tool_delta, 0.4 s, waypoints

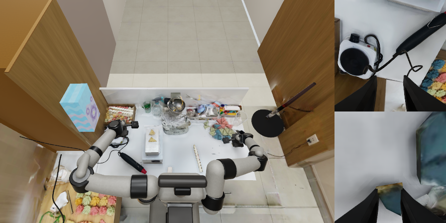R 506 1334 480, 0 100 -1, -3 1 100, 26. L -291 1061 455, 0 100 0, 25 0 -97, 33. Camera 1346, -1 86 50, 100 1 0

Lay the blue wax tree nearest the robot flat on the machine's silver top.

R502501500499501499497 L500500500500500500501
